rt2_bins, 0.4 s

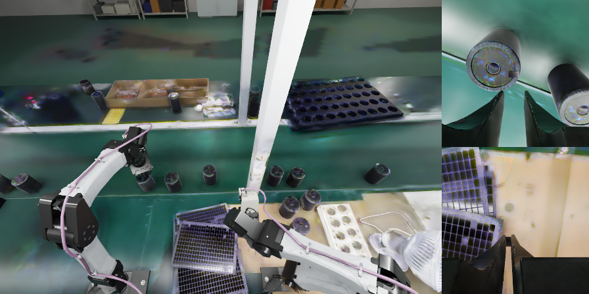R 174 -149 96, 65 9 -75, 8 -100 -5, 5. L 391 261 127, 37 15 -92, 39 -92 1, 21. Camera -56 -66 852, 62 0 -78, -2 -100 -1

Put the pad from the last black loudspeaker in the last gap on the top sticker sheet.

0 131 155 86 114 185 108 249 130 130 120 128 133 129 190
